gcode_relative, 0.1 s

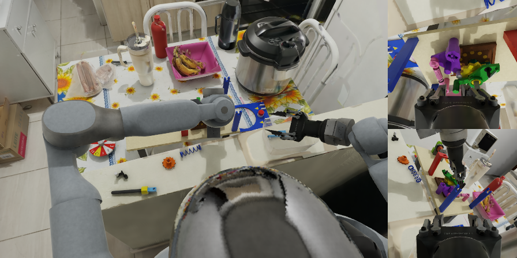R 401 -315 298, 66 53 -53, 75 -43 51, 52. L 559 -162 235, 59 -20 -78, 26 96 -6, 32. Camera 4 48 1019, 51 -13 -85, -25 -97 0

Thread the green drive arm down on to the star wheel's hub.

T1 G91 G1 X0.0 Y0.0 Z0.0 A0.0 B0.0 C0.0 S52.1
T2 G91 G1 X-1.9 Y2.9 Z4.7 A0.1 B0.0 C0.2 S32.4
